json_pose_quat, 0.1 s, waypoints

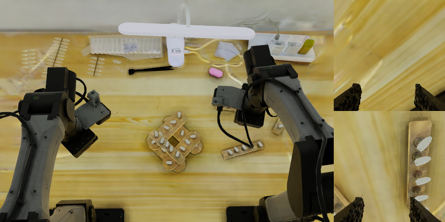R 269 -187 55, -1 6 -100, 97 -23 -3, 47. L 196 234 112, -1 0 -100, -71 -70 1, 53. Camera 1 22 967, 30 0 -96, -1 -100 0
{"right": {"position": [0.269, -0.187, 0.055], "rotation": [0.029, -0.785, -0.618, -0.014], "gripper": 0.047}, "left": {"position": [0.196, 0.234, 0.112], "rotation": [0.002, 0.923, -0.384, -0.007], "gripper": 0.053}}

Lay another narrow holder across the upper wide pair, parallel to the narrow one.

{"right": {"position": [0.295, -0.187, 0.058], "rotation": [0.038, -0.762, -0.645, -0.038]}, "left": {"position": [0.196, 0.235, 0.112], "rotation": [0.001, 0.925, -0.380, -0.007], "gripper": 0.054}}
